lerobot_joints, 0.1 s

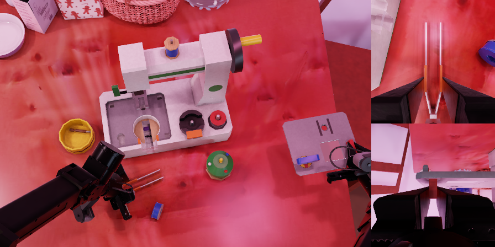R joints -45 63 37 -18 -43 -34, 287 -417 170, 85 14 -51, -16 99 0, 8. L joints -35 95 46 -22 12 -150, 248 88 14, 15 -35 -92, -92 -39 0, 27. Camera -13 -43 1106, 36 -1 -93, -3 -100 0
{"right_j1.pos": -45.1, "right_j2.pos": 62.6, "right_j3.pos": 36.7, "right_j4.pos": -17.8, "right_j5.pos": -43.4, "right_j6.pos": -33.5, "right_grip.pos": 9, "left_j1.pos": -35.4, "left_j2.pos": 95.1, "left_j3.pos": 45.9, "left_j4.pos": -21.6, "left_j5.pos": 11.9, "left_j6.pos": -150.0, "left_grip.pos": 31}

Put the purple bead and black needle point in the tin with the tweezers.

{"right_j1.pos": -45.1, "right_j2.pos": 62.6, "right_j3.pos": 36.7, "right_j4.pos": -17.8, "right_j5.pos": -43.4, "right_j6.pos": -33.5, "right_grip.pos": 0, "left_j1.pos": -35.5, "left_j2.pos": 94.6, "left_j3.pos": 45.3, "left_j4.pos": -22.2, "left_j5.pos": 11.7, "left_j6.pos": -149.9, "left_grip.pos": 25}
